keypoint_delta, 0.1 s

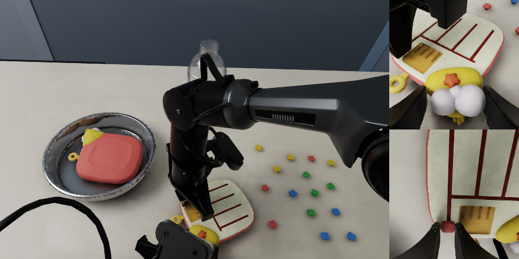R 4 475 257, -4 100 -3, 42 -1 -91, 13. L 29 487 169, 43 54 72, 86 0 -51, 57. Camera 509, 3 73 68, 100 -4 0

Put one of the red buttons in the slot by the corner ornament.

R507502503511500487501499510 L500500500465500521535500479
